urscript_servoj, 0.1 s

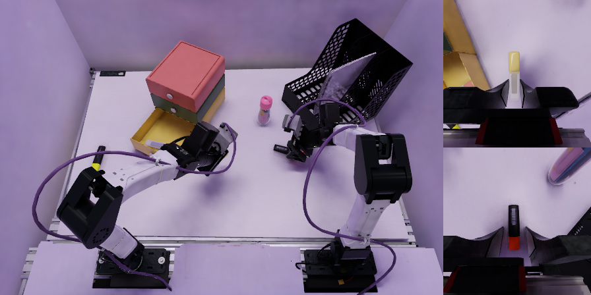R joints 2 108 60 -19 -43 -59, 376 -197 23, 26 69 -68, 94 -34 1, 51. L joints -40 88 53 -17 -1 8, 290 74 88, 49 -38 -78, -70 -70 -10, 25. Camera -171 25 972, 50 2 -86, 1 -100 -1
servoj([0.0284, 1.8889, 1.0508, -0.3358, -0.7561, -1.0377]) # right
rq_move(99) # right
servoj([-0.7000, 1.5286, 0.9290, -0.2949, -0.0191, 0.1339]) # left
rq_move(179) # left

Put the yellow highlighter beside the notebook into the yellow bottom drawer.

servoj([-0.4808, 1.4984, 1.0004, -0.4533, 0.3025, 0.6673]) # left
rq_move(255) # left
